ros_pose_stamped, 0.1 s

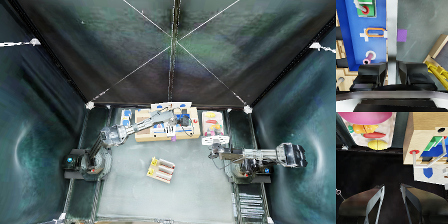R 189 -251 209, 80 4 -60, -7 100 -2, 24. L 187 13 181, -1 2 -100, -99 -12 0, 12. Camera -198 29 1249, 43 -2 -90, 2 -100 3
right_pose: {position: {x: 0.1889, y: -0.2512, z: 0.2091}, orientation: {x: -0.037, y: 0.895, z: 0.006, w: 0.445}}
right_gripper: {position: 0.0238}
left_pose: {position: {x: 0.1871, y: 0.0133, z: 0.1812}, orientation: {x: -0.748, y: 0.664, z: 0.009, w: 0.005}}
left_gripper: {position: 0.0118}

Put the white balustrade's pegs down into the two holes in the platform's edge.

right_pose: {position: {x: 0.1890, y: -0.2515, z: 0.2090}, orientation: {x: -0.037, y: 0.895, z: 0.006, w: 0.445}}
right_gripper: {position: 0.0240}
left_pose: {position: {x: 0.1850, y: 0.0056, z: 0.1614}, orientation: {x: -0.742, y: 0.670, z: 0.003, w: -0.001}}
left_gripper: {position: 0.0000}
